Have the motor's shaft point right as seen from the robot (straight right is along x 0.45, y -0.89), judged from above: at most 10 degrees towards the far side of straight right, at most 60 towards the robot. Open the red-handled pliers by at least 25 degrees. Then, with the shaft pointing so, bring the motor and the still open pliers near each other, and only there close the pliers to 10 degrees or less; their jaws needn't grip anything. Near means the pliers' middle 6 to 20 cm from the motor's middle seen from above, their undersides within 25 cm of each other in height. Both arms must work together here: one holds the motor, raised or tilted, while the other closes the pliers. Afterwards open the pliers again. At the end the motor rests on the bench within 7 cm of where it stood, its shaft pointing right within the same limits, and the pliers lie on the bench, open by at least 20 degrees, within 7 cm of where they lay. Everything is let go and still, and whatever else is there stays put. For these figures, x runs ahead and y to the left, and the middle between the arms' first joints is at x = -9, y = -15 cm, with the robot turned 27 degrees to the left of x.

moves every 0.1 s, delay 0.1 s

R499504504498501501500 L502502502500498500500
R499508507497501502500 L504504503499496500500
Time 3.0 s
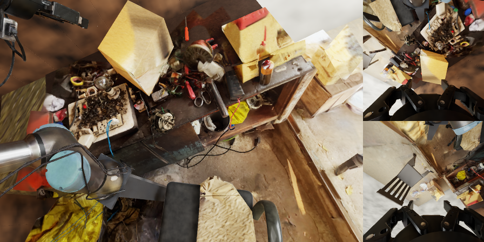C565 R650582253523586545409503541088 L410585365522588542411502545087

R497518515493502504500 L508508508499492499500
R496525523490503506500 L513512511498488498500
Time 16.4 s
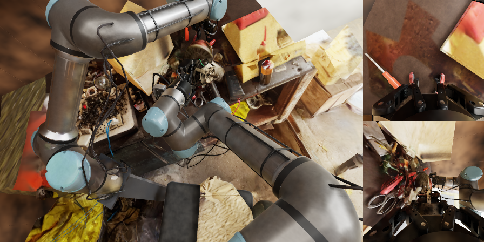C565 R480659374534538586507408538078 L484695441493599491578500438048

R518498524505500497490 L479482473491501507536
R513500518504500498490 L473486465489502509536
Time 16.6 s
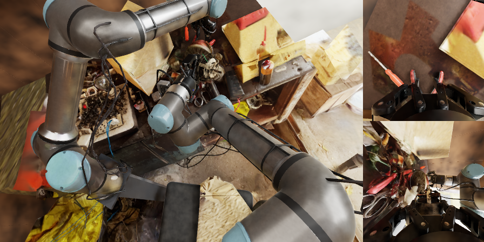C565 R483658377534536587506407536078 L482693440492599490578500438053

R508501512 L472491463488502510529
R505502507 L474494464488502509519
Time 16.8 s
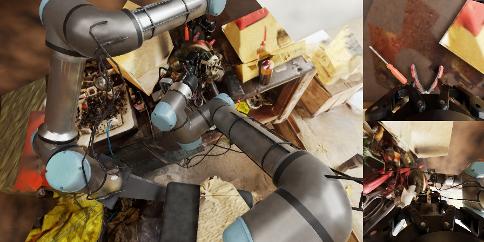C565 R485658380535533588505406534078 L478691435487598485578500437078

R502502504 L481496473491502507509
R501503502 L488498482494501504500
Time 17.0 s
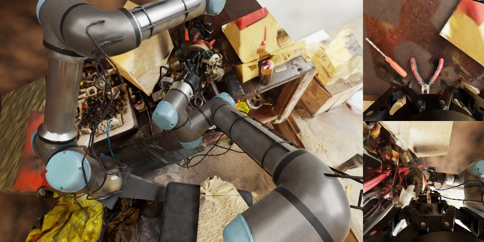C565 R485658381535533588505406533078 L475690431483597480577500437086

R500503501 L493499490497501502500
R500503500 L497500495
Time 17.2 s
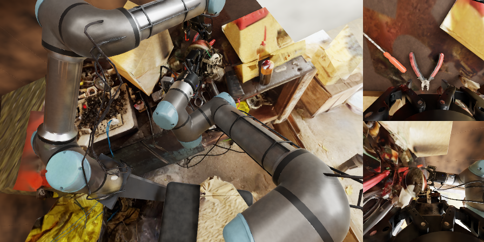C565 R485658381535532588505406533078 L474690429482596478577500436087

R500503500 L499500497
hold
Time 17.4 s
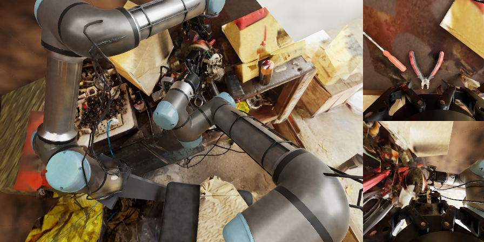C565 R485658381535532588505406533078 L474690429482596478577500436087

hold
hold
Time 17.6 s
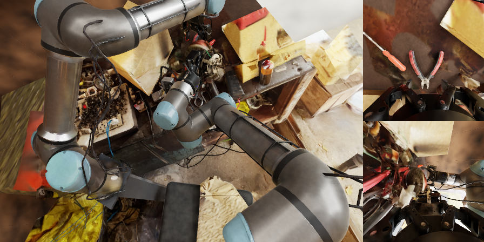C565 R485658381535532588504406533078 L474690428481596478577500436087

hold
hold
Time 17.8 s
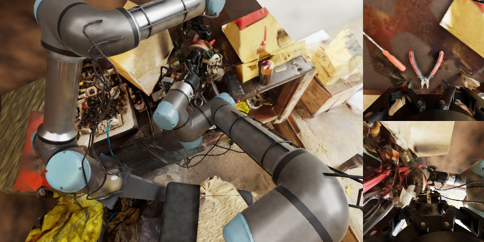C565 R485659381535533588504406533078 L474690428481596478577500436087

hold
R499499504 L500501501
R498498508 L500502502
R496496519 L501505503
R494495528 L502508503500501500500
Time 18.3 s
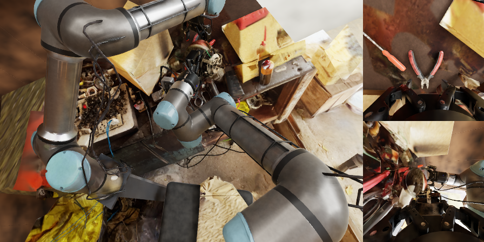C565 R485658382535533588505406533078 L474690428482596478577500436087

R493494536 L502511504
R492493540 L502514504
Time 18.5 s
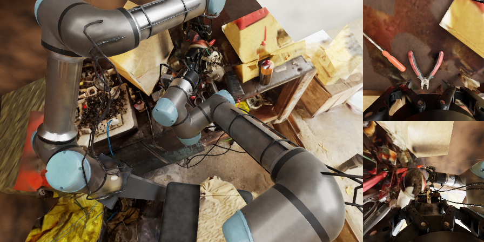C565 R484658385535533588505406533078 L474690428482596478577500436087

R493494536 L501516503
R494494530 L501517503
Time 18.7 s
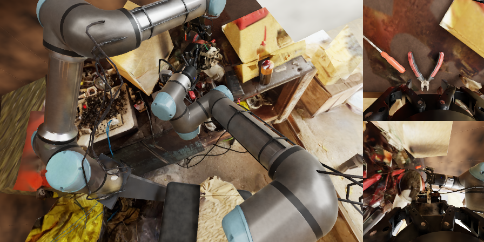C565 R483657391535533588505406533078 L475692429482596478576500435087

R496496521 L500519502
R497497513 L500519501
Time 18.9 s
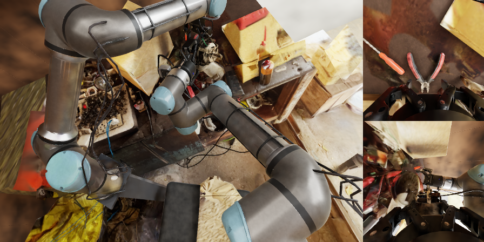C565 R483656393535533588505406533078 L475694429482596478576500435087

R499499507 L499517501
R499499503 L499515500
